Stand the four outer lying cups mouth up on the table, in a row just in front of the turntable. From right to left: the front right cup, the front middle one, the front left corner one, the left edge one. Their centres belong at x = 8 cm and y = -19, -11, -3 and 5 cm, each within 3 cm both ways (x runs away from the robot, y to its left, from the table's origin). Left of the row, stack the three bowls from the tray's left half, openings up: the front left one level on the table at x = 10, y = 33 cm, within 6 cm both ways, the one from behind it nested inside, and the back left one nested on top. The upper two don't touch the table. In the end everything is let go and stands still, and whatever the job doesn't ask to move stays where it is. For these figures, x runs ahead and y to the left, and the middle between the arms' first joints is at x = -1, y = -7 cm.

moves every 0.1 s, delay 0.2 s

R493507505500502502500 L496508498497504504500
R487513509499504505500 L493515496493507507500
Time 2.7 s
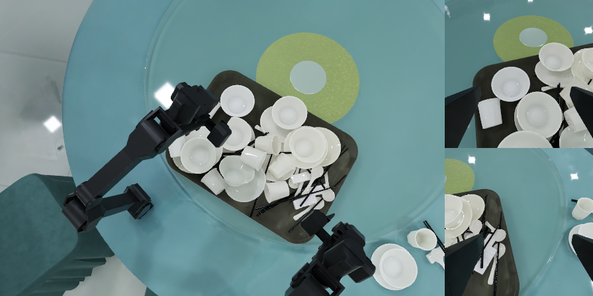C575 R574724261556565551568499427086 L495722342557563552567500426086

R473526518499509509500 L485531493486515514500
R463535524498512512500 L479542490481521519500
R456544529498515514494 L473551487476526523462
R456545530498515514494 L471555485474528524462
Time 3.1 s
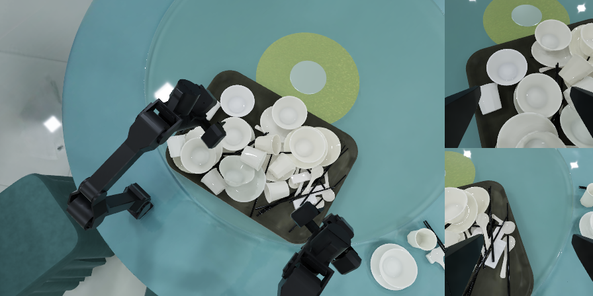C575 R564734268553572544560505420086 L489733340552580529553497415086

R454546531498515513490 L471552486475527522462
R455545529498516513494 L473548487476526520483
R456542529499515511494 L481534492482519514500
R457541528499515511500 L487522495488513509500
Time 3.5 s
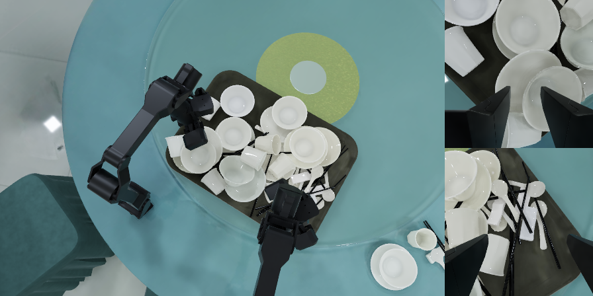C575 R548750278547582532544510411072 L479751335530595489525481405030

R468530521499511507500 L494509498495506504500
R478520514499508504500 L497503499
R491508507500504501500
R497502503
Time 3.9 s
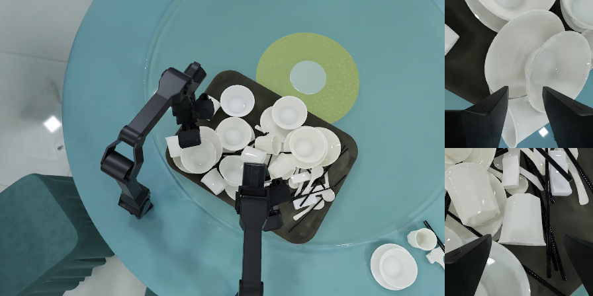C575 R533765288542588522525512404070 L474760334516594471514469406032

hold
hold
hold
hold
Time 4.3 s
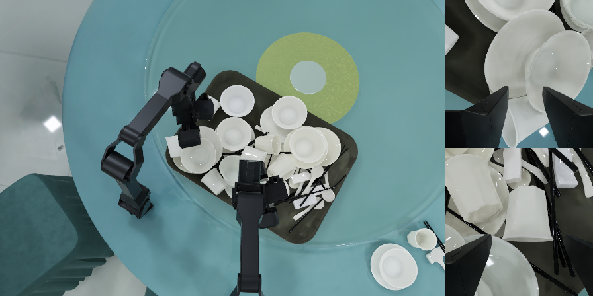C575 R532766289542588521523512403070 L474760334516594471513469406032

R505506501501501500500 L501505497499500499500
R511513502502502499500 L501510495497500499500
R512517503 L501514494
R509517504 L503515495
R506513503 L503514495
R505509502 L502511496
